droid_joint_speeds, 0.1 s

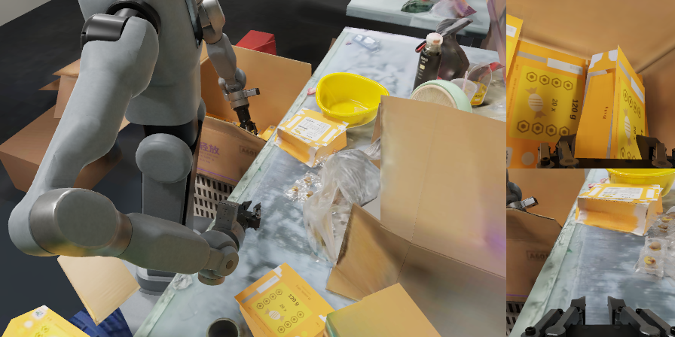R joints -71 16 -24 103 30 26 -26, 234 -142 40, 23 88 -41, 97 -26 0, 22. L joints 68 -42 35 -29 -74 -13 54, 185 429 -263, 32 -56 -76, -32 -82 47, 62. Camera 302 -940 909, -7 73 -68, 100 8 -1

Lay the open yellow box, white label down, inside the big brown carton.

[0.00, 0.00, 0.00, 0.00, 0.00, 0.00, 0.00, 0.78, -0.02, 0.37, 0.07, -0.40, 0.09, 0.33, -0.37, 0.26]
